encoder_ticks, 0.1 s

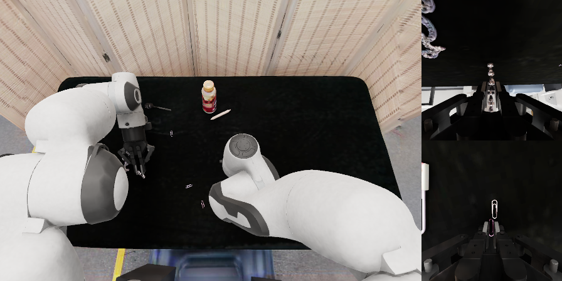R joints 13 20 11 -139 -10 158 84, 438 -36 20, 0 0 -100, -99 10 0, 7. L joints 0 43 10 -97 -8 82 -40, 424 301 64, -81 -18 -55, 19 -98 4, 11. Camera 237 12 857, 38 5 -92, 11 -99 -2
2199,2279,2174,467,1934,3851,3004,7,2045,2533,2164,949,1955,2981,1588,11

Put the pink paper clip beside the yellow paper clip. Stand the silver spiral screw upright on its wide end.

2196,2272,2178,463,1936,3849,2995,0,2049,2552,2163,980,1943,2946,1573,0
